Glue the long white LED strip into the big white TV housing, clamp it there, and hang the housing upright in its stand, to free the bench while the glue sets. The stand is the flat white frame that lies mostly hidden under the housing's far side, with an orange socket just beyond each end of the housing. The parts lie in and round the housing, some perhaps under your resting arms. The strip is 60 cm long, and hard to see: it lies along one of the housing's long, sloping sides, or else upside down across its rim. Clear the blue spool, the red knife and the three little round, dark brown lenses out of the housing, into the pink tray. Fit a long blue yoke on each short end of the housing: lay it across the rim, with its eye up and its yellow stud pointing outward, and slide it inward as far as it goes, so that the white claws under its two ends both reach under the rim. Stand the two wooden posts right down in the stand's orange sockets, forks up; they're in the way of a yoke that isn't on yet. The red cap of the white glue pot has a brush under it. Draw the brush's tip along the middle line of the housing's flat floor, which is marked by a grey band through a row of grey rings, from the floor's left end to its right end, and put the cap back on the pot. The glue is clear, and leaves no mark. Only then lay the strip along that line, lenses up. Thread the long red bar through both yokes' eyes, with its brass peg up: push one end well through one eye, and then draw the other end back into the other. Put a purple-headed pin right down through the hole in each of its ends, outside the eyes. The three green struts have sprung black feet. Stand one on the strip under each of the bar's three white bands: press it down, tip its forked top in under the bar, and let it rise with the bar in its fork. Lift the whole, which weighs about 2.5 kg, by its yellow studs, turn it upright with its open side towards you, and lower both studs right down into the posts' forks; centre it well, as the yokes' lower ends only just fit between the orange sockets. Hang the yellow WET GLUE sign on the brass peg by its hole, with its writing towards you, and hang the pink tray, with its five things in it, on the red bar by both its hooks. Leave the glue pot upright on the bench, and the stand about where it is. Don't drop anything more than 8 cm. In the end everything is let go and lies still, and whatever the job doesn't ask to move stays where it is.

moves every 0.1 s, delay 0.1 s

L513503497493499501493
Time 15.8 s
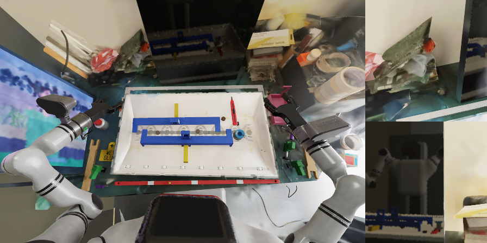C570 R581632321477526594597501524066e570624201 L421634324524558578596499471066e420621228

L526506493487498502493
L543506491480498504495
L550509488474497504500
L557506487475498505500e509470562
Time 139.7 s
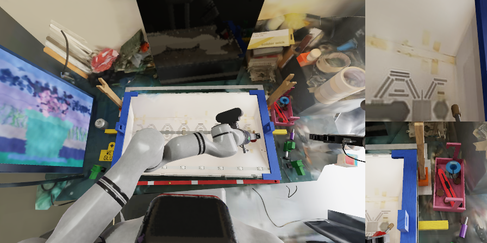C570 R608629280501594534600500497053e617579209 L571673292557580519582442498032e475589262

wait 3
L501501500
L502502499
L502502499
L502501499
hold
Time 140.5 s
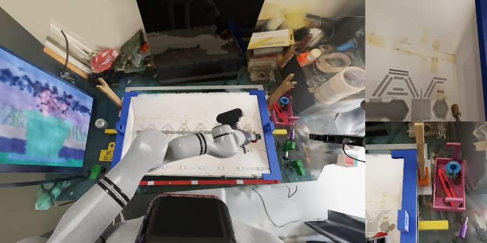C570 R608629280501594534600500497053e617579209 L572674291557580519581442498032e476588262

hold
hold
hold
L494487500500500500490
L488475500
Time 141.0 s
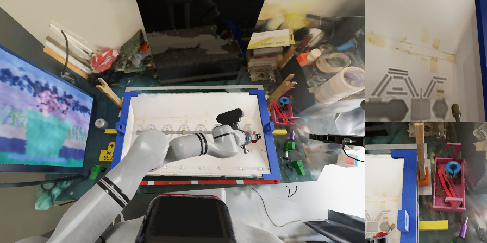C570 R608629280501594534600500497053e617579209 L572673290557580518581442499032e475586263

L473473509502503502490
L463477513502506505490
L448482515501510508490
L439483513499513509490
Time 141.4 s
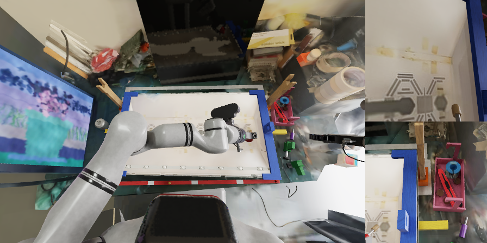C570 R608629280501594534600500497053e617579209 L561664290555582514583446491032e464579271

L431484515499513510490
L431484513499513510490
L431484512499513511490
L432484511498513511490
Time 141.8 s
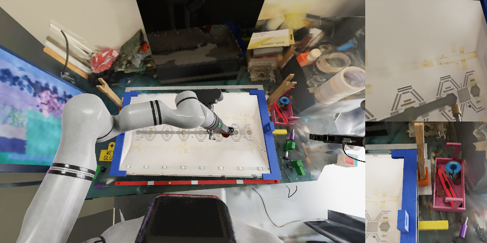C570 R608629280501594534600500497053e617579209 L531657295543591501586460469032e446571277

L433484510498514510490e470491501
L432485511499514510490e472492500
L430487510499513511490
L431485509499513511490
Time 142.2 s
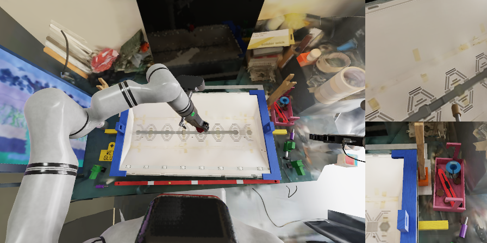C570 R608629280501594534600500497053e617579209 L508652298530595493583470452032e437567278

L432484509499514511490
L433484509499514510490
L433485509499514510490
L432486508499514511490e486493497
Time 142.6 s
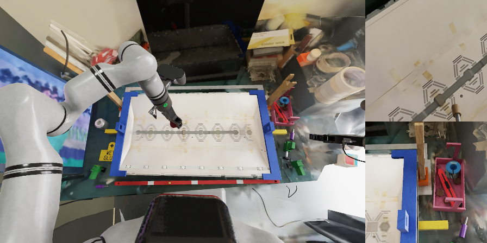C570 R608629280501594534600500497053e617579209 L481646301513598487574482435032e430561277

L431486508499514511490e487495497
L431487507499514511490
L431487508499513511490
L431487508499514511490
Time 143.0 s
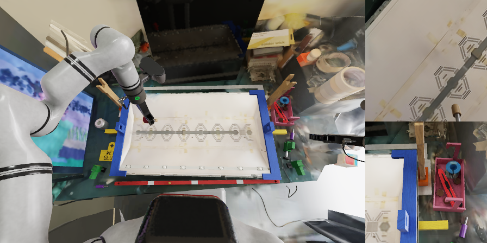C570 R608629280501594534600500497053e617579209 L454641304495599485559491420032e425558276

L431488508499514511490
L430489507500514511490
L430494507500514512490
L429497508499515512490e481504492
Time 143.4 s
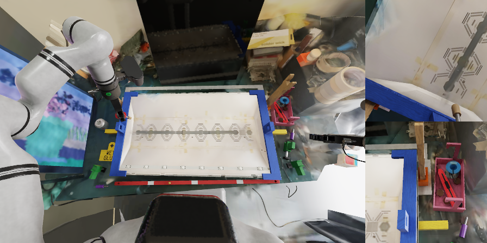C570 R608629280501594534600500497053e617579209 L426637308477596488540498408032e419555273

L433509509499516512490e480512492
L434520507499516512490
L441532507499519512490
L445537507499519512490
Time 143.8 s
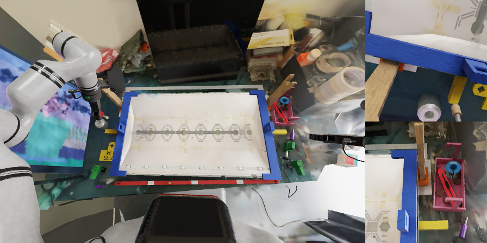C570 R608629280501594534600500497053e617579209 L400642312459591495516502401032e411559270

L456537506498517510490
L465533505498515508490
L476525504499512505490
L482519502499509504490
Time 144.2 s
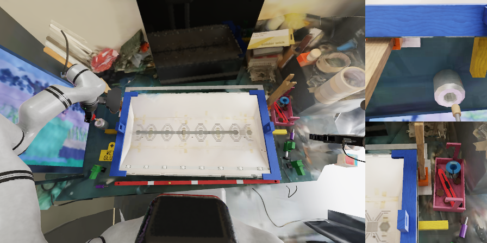C570 R608629280501594534600500497053e617579209 L383655315447585505492501400032e406566268

L490509501499504502490
L497504499
hold
hold
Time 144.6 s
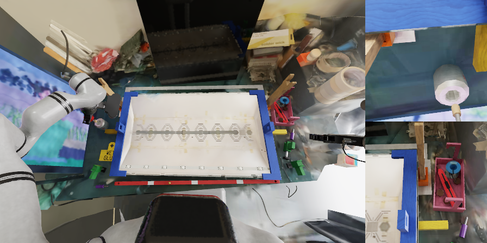C570 R608629280501594534600500497053e617579209 L380659316445583507487499401032e405568267

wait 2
L501502500
L501505500500500501490
L501506500
L501506499500500502490
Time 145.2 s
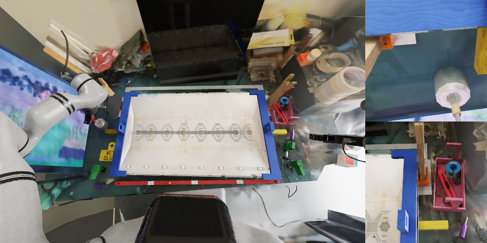C570 R608629280501594534600500497053e617579209 L380660316445583507487499401032e406569267

L500506500
L500506500
L500505500
L500506499
